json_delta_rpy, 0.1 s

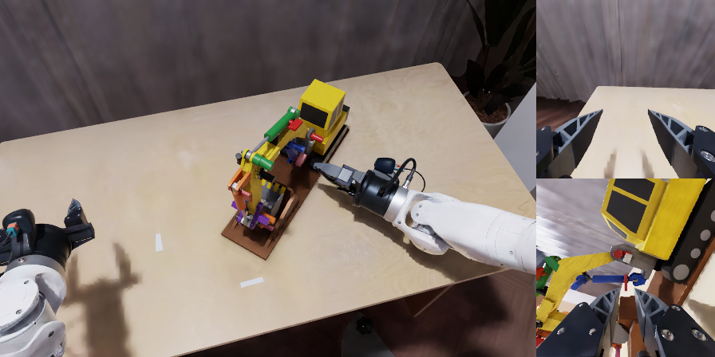R 530 -156 90, 71 71 -1, 24 -25 -94, 21. L 483 339 200, 90 8 -43, 9 -100 0, 68. Camera 84 62 819, 52 -12 -84, -23 -97 0

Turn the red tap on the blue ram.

{"right": {"position": {"x": 3.8, "y": 3.1, "z": 0.0}, "grip": 0.24}, "left": {"grip": 0.81}}
